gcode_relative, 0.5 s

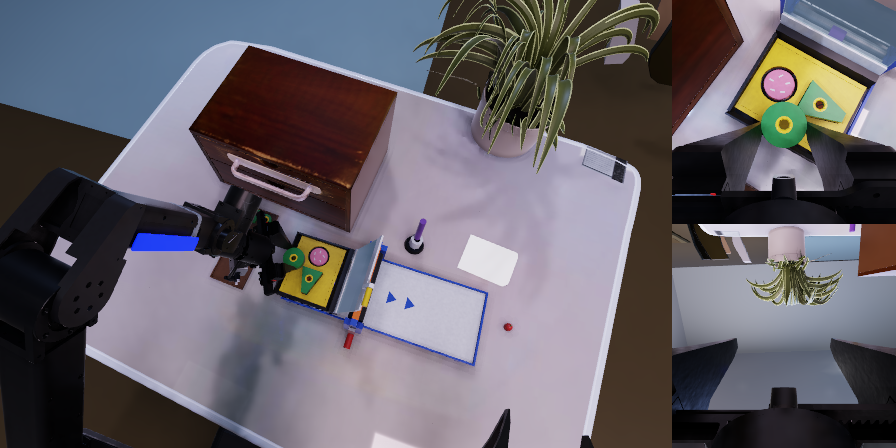R 243 -268 308, 98 2 -18, -2 100 4, 90. L 408 153 76, 24 -48 -85, -88 -48 2, 45. Camera 225 -25 803, 36 14 -92, 32 -95 -2

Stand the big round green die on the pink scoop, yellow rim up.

T2 G91 G1 X21.0 Y-26.6 Z-8.4 A-1.3 B-1.2 C-5.3 S34.6
